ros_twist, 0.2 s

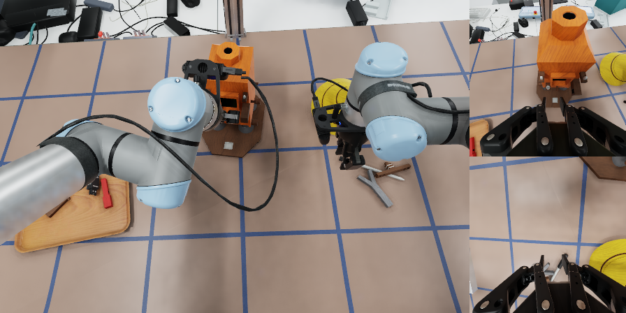R 476 -264 90, -14 -2 -99, 99 2 -14, 42. L 560 52 186, 48 -7 -88, -17 -99 -1, 35. Camera 166 -19 798, 42 4 -91, -3 -100 -5

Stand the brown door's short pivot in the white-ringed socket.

right_twist: {linear: {x: 0.000, y: -0.054, z: -0.001}, angular: {x: 0.03, y: 0.09, z: 0.12}}
right_gripper: {position: 0.042}
left_twist: {linear: {x: -0.018, y: 0.058, z: -0.011}, angular: {x: 0.05, y: 0.05, z: 0.02}}
left_gripper: {position: 0.034}
